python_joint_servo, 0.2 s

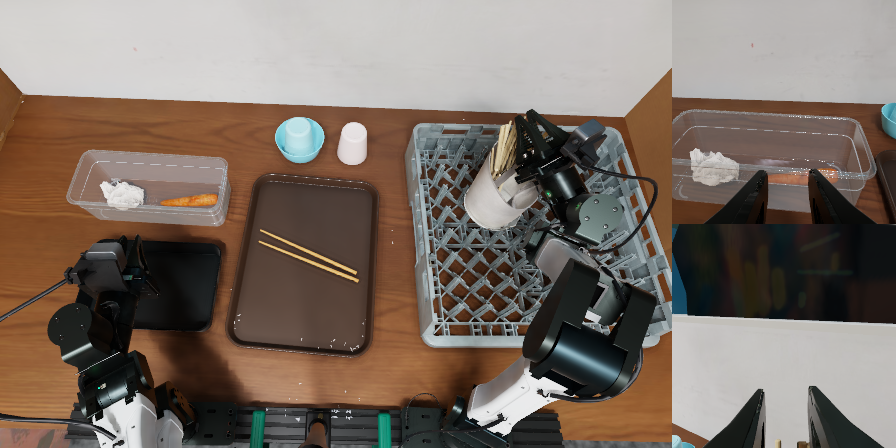R joints -24 106 57 83 -53 26, 461 -323 338, 80 50 33, 52 -85 2, 19. L joints 30 33 10 17 28 2, 271 323 217, 99 6 -9, 6 -100 0, 19. Camera 8 -4 869, 43 -2 -90, 2 -100 3
right.servo_j([-0.426, 1.853, 0.986, 1.446, -0.920, 0.458])
right.gripper.move(0.019)
left.servo_j([0.515, 0.572, 0.168, 0.297, 0.481, 0.028])
left.gripper.move(0.019)

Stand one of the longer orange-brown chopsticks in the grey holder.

right.servo_j([-0.440, 1.758, 1.014, 1.282, -0.942, 0.432])
